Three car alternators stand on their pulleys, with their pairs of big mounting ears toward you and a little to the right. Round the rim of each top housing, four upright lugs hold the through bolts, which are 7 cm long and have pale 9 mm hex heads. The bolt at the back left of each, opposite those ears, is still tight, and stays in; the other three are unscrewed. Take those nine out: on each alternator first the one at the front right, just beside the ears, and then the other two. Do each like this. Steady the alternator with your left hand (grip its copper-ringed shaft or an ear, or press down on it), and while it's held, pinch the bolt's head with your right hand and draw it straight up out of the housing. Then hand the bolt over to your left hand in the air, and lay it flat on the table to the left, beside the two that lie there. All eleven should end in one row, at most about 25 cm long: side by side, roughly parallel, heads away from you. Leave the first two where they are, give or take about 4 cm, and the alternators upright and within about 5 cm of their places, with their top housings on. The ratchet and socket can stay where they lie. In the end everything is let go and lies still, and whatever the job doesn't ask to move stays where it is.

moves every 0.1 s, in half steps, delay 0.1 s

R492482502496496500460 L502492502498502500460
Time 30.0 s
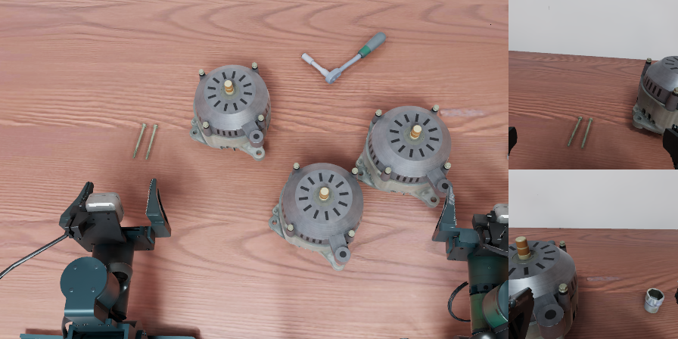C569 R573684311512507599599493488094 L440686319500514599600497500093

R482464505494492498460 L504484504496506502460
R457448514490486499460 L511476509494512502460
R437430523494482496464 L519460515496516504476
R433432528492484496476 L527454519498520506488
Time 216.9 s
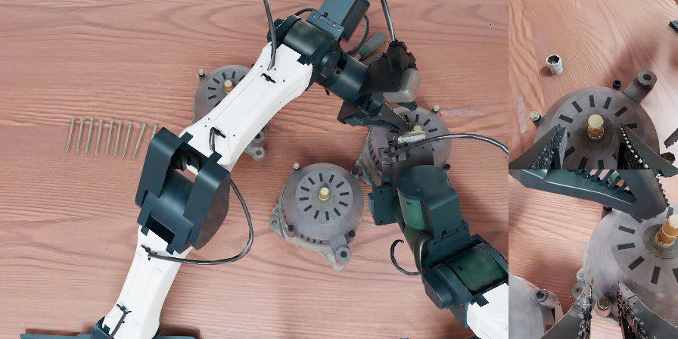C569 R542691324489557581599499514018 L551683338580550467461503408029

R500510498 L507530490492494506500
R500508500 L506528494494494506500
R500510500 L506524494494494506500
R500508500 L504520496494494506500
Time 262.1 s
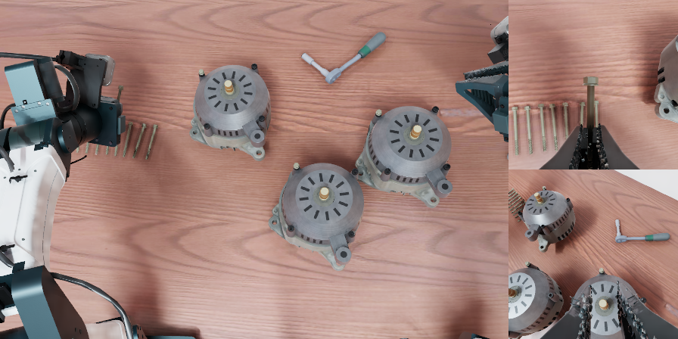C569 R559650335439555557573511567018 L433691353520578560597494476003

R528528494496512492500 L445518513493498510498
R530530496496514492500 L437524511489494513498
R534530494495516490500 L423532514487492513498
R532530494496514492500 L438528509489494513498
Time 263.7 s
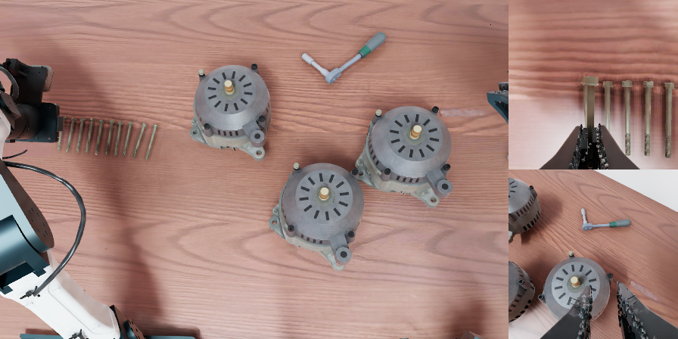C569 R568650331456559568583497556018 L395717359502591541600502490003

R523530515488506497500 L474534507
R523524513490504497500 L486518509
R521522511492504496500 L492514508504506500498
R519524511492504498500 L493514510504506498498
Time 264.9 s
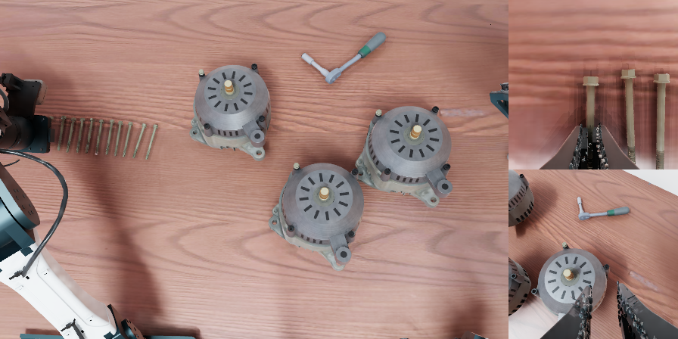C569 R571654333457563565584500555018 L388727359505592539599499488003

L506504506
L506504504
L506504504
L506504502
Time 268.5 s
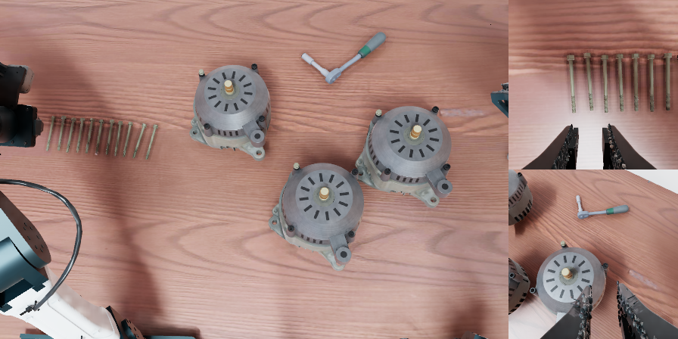C569 R571654333458564564584501554018 L394703352507592539599498486014

R498500500500500500540 L510464471502498502540
R500500500500500500540 L510460469502498502540
R500500500500500500523 L507456474504498502527
R500500500500500500511 L505460478506498504515
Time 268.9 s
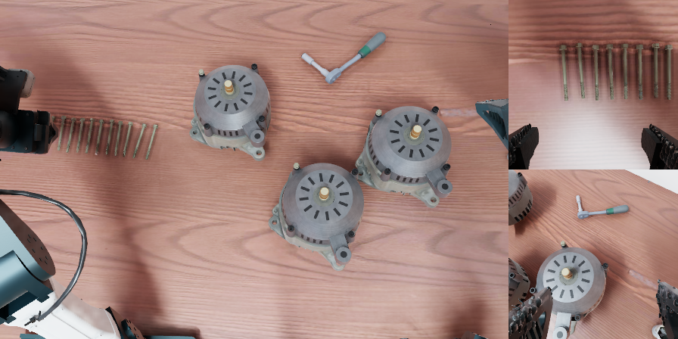C569 R571654333458564564584501554073 L396701348508592538599498486071

L505464478
L505466480
L505464482
L505466480
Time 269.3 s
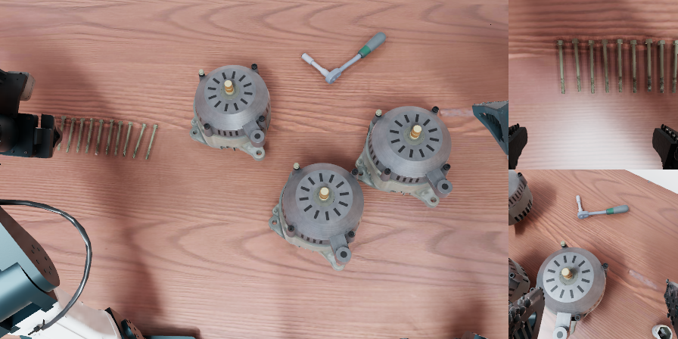C569 R571654333458564564584501554079 L397699346507592539599498486079

L503470484
L499472488
L499476490
L499476490
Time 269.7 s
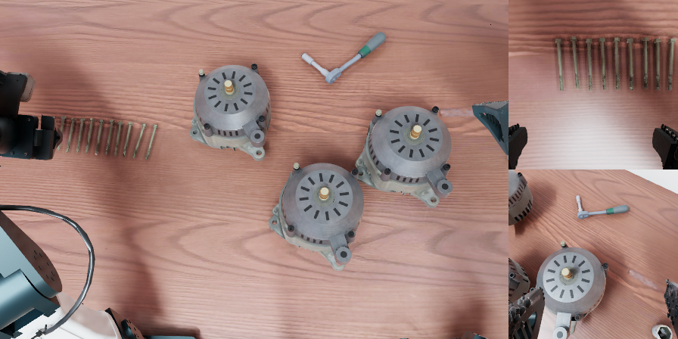C569 R571654333458564564584501554079 L398698345507592539599498486079

L497476490
L497476490
L498478494
L500488496
L500496498
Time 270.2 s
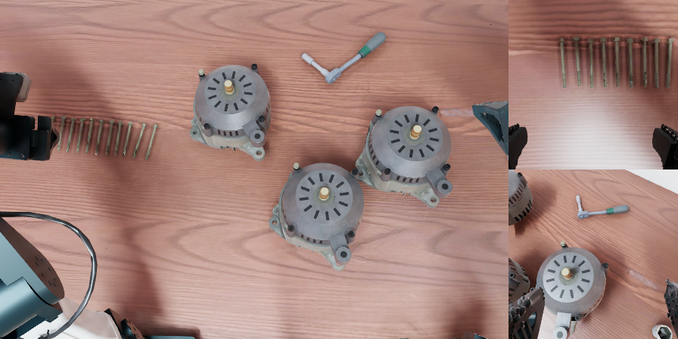C569 R571654333458564564584501554079 L397695344506591541599500487079

hold
hold
hold
hold
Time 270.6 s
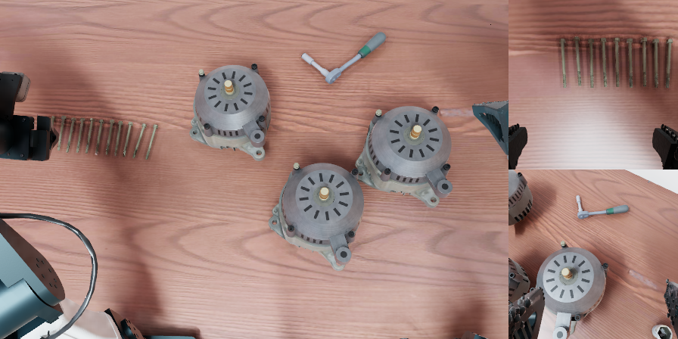C569 R571654333458564564584501554079 L397695344506591541599500487079

hold
hold
hold
hold
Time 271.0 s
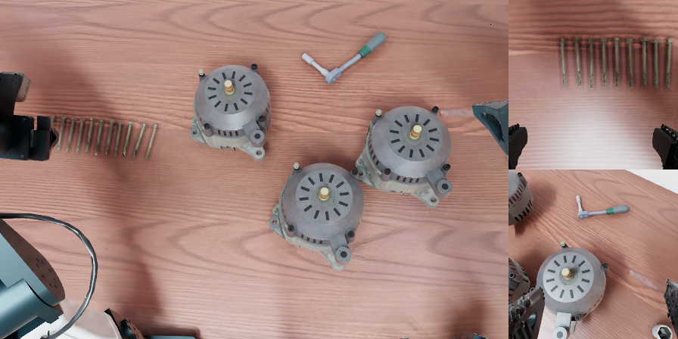C569 R571654333458564564584501554079 L397695344506591541599500487079

hold
hold
hold
hold
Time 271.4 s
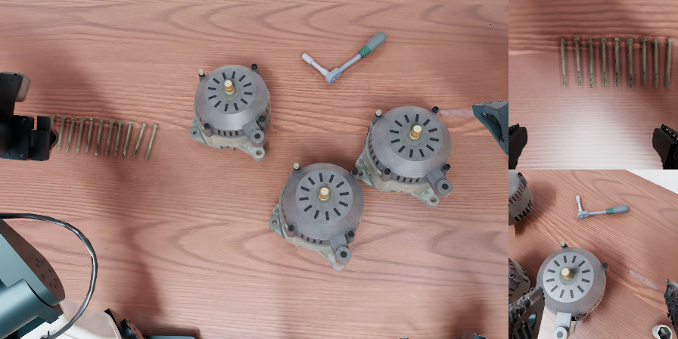C569 R571654333458564564584501554079 L397695344506591541599500487079

done
